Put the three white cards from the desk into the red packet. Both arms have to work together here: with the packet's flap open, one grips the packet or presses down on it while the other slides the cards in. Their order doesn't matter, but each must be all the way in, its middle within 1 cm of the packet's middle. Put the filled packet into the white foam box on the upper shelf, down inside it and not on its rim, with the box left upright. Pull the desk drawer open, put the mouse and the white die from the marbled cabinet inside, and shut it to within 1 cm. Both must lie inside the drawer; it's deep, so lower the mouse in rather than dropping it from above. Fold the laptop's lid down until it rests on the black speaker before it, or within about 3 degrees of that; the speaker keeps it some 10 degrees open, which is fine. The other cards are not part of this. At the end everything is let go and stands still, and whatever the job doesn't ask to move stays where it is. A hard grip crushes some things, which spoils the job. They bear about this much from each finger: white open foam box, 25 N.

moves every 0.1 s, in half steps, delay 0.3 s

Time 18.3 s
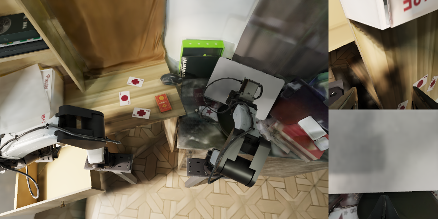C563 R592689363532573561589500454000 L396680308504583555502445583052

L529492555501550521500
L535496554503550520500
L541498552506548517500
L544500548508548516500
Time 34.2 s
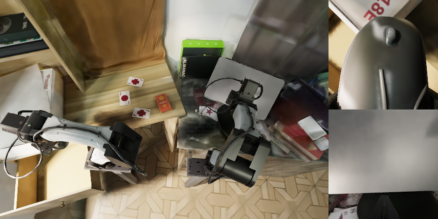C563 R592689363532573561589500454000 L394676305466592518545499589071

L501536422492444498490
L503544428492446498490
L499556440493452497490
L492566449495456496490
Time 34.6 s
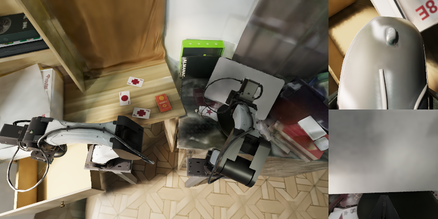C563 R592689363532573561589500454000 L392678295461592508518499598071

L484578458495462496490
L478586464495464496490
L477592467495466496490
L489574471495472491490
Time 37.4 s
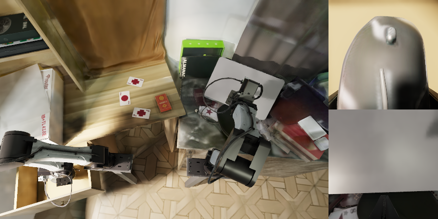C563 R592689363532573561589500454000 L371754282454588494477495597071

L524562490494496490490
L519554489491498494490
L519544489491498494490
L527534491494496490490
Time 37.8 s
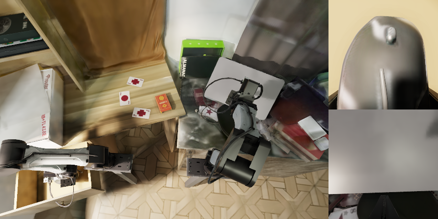C563 R592689363532573561589500454000 L371765282454589494477495597071

L524520490492496491526
L522520489492496491526
L522518489492496491516
L522518489492496491500
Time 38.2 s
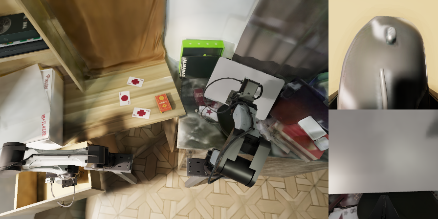C563 R592689363532573561589500454000 L370768282454588494477495597080

L523476491493498493500
L519432493496498493500
L501388495
L479366492495500510500
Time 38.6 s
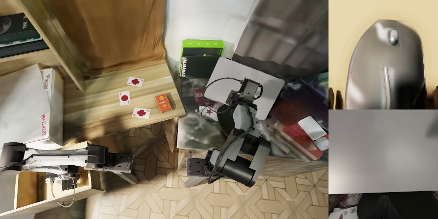C563 R592689363532573561589500454000 L372770281457590492476497597095

L479368492495500510500
L490372495495500508500
L491374496497500507500
L484372496496500509500
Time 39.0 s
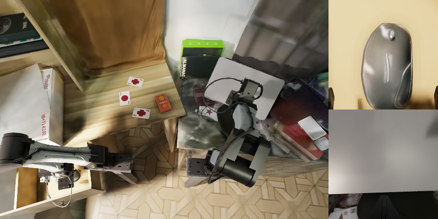C563 R592689363532573561589500454000 L373751281460591492476498597095

L484412496497500511500
L475450494497500514500
L484480496497500507500
L492488498
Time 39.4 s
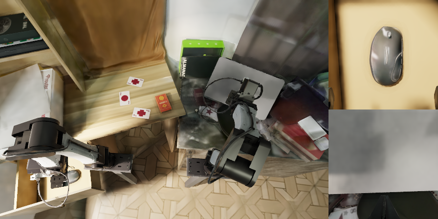C563 R592689363532573561589500454000 L375733281460591491476498597095

L489488497
L486486497497500507500
L486488497499500505500
L489490497
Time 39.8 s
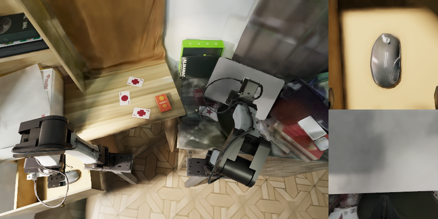C563 R592689363532573561589500454000 L374732281459591491476499597095

L493494500
hold
hold
hold
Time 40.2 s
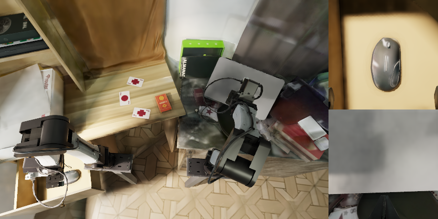C563 R592689363532573561589500454000 L373731280457590491476499597095

L519458507503500489500
L536416518505500478500
L529376520506500482500
L515366524506500487500
L523374526507498481500
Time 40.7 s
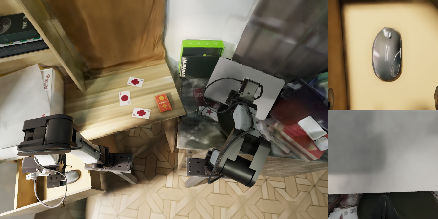C563 R592689363532573561589500454000 L380726282470595492476500597095

L528380527508498479500
L529380529510496478500
L530380533511496477500
L521400546510506482500
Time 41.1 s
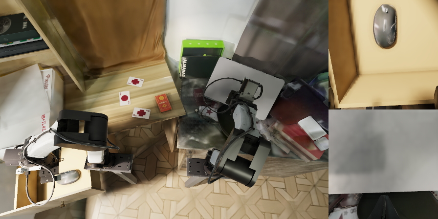C563 R592689363532573561589500454000 L387703285485599495477501597095

L512420558509514485500
L505456570508526490500
L497482577507534493500
L503500578506536494500
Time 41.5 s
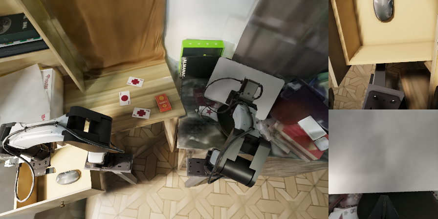C563 R592689363532573561589500454000 L392683291498600497482502598095

L509506576506534494500
L518506571504534495500
L523506568503534493500
L531506566503538493500
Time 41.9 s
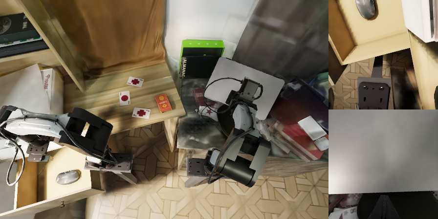C563 R592689363532573561589500454000 L393680302498600499504501600095

L534506564503540493500
L540506562503542493500
L544506560503544493500
L548506560503544493500
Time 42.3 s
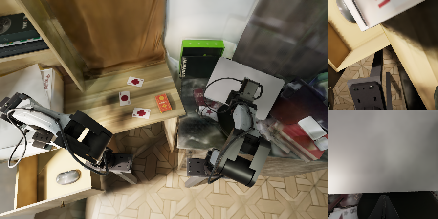C563 R592689363532573561589500454000 L396680313497600499527501596095

L552508558501544495500
L556508553501544495500
L560510548501544495500
L563512541501542495500
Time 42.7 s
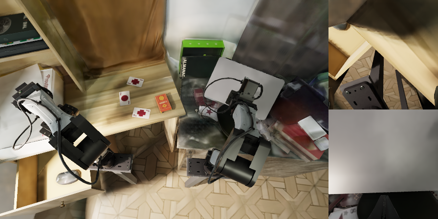C563 R592689363532573561589500454000 L403680322497600500551501586095

L566516539499540494500
L567522534498534492500
L570526530498528492500
L571530525498522492494
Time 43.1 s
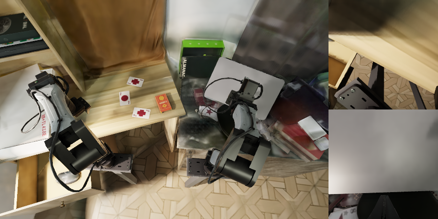C563 R592689363532573561589500454000 L412680330497600502571501570095

L573530519498520492494
L576530512496518493494
L576530510496516493500
L576530510496514493495
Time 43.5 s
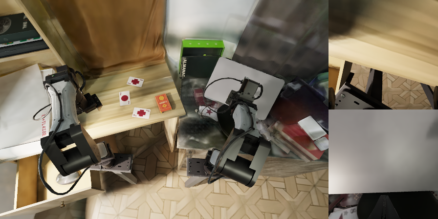C563 R592689363532573561589500454000 L422681336497600503583501555090

L574530506496514493500
L574532506496514493500
L573534505494516494500
L574534502492516495494
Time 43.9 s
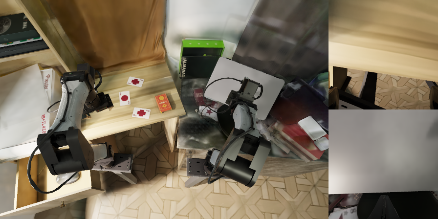C563 R592689363532573561589500454000 L434683339498600505590500543085

L574538502488516496494
L571540501489516497495
L569538502489516497500
L569536502490516499495
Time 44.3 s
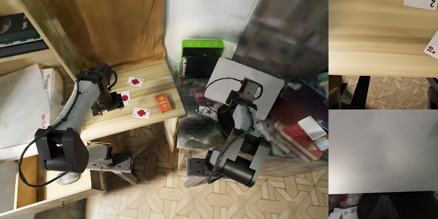C563 R592689363532573561589500454000 L445685342499600507595499530080

L570534504490516499500
L571532508492516498495
L571526513493518497500
L573522516496518498500
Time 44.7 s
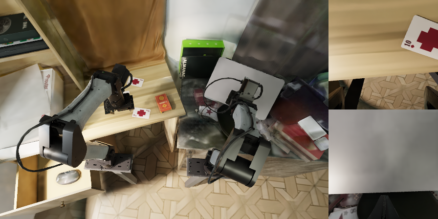C563 R592689363532573561589500454000 L456689344500600505598499517074

L575522515496518498500
L574522514496518498494
L574524514496520498494
L574524514496520498495
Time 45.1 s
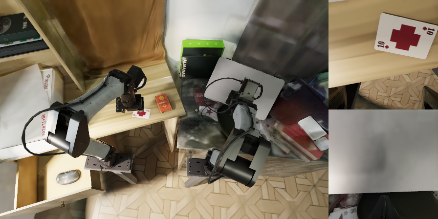C563 R592689363532573561589500454000 L467692346500600504600499505072

L574524514495522499500
L573526512495522499495
L574526514496522498500
L575528511496524500495
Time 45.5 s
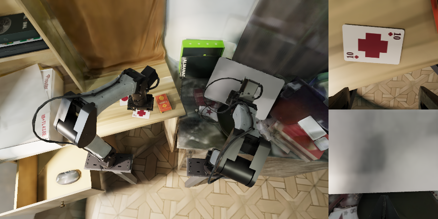C563 R592689363532573561589500454000 L479694349501600505600499493065

L575528511496526500500
L576528512496526500500
L573528512496526500500
L573530512496526500494
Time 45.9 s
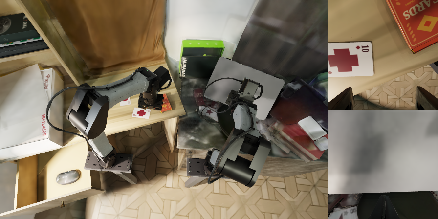C563 R592689363532573561589500454000 L490696351502600505598499480058

L575532511496526500494
L575532511496528500495
L573534509496528500500
L571534508496528500495
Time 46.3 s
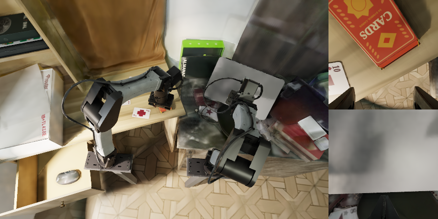C563 R592689363532573561589500454000 L501698354503600505595499468053

L570536507494528501500
L571536506494528501495
L570538504493528504500
L569538502493528504500
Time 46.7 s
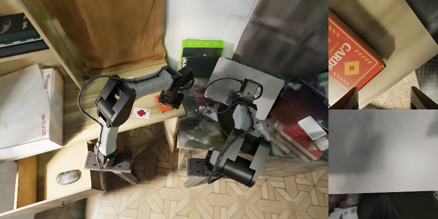C563 R592689363532573561589500454000 L513700358505600506589499455048

L569540502493528504500
L568540503495528503494
L568542503495530503494
L562542502493528504494
